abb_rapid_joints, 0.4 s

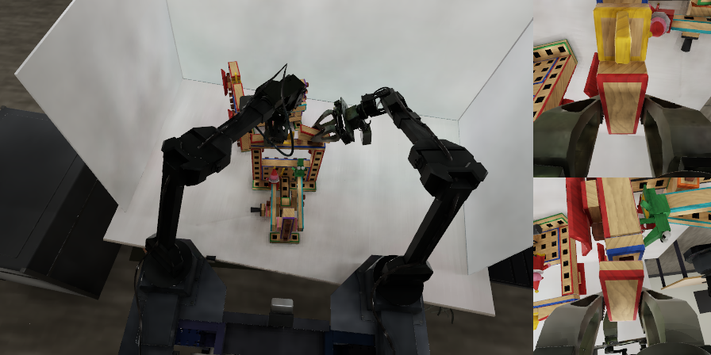R joints 4 15 8 56 79 78, 387 -74 257, -13 80 -59, -99 -4 16, 31. L joints -37 24 -17 12 93 -131, 372 61 239, -2 28 -96, -100 -4 1, 31. Camera -197 31 996, 50 3 -87, 7 -100 1
T_ROB_R: MoveAbsJ [4.3,15.4,7.7,55.6,78.8,78.0], vmax, fine, tool0;
T_ROB_R: g_MoveTo 31.1;
T_ROB_L: MoveAbsJ [-37.3,23.7,-16.7,11.6,93.3,-130.7], vmax, fine, tool0;
T_ROB_L: g_MoveTo 31.3;

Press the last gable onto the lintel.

T_ROB_R: MoveAbsJ [4.2,15.6,8.0,55.9,78.7,77.6], vmax, fine, tool0;
T_ROB_R: g_MoveTo 0.0;
T_ROB_L: MoveAbsJ [-37.3,24.3,-16.3,11.5,93.1,-130.6], vmax, fine, tool0;
T_ROB_L: g_MoveTo 0.0;
